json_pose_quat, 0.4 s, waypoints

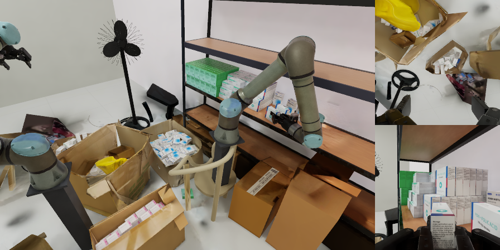R 46 -851 728, 100 0 3, 0 -100 0, 24. L 371 529 1087, 48 -2 -88, 2 100 -2, 87. Camera -802 60 1399, 77 -27 -57, -33 -94 0
{"right": {"position": [0.046, -0.851, 0.728], "rotation": [0.001, 0.695, 0.000, 0.719], "gripper": 0.024}, "left": {"position": [0.371, 0.529, 1.087], "rotation": [0.247, 0.006, 0.969, -0.011], "gripper": 0.087}}

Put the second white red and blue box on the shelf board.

{"right": {"position": [0.046, -0.851, 0.727], "rotation": [0.001, 0.695, -0.001, 0.719], "gripper": 0.044}}
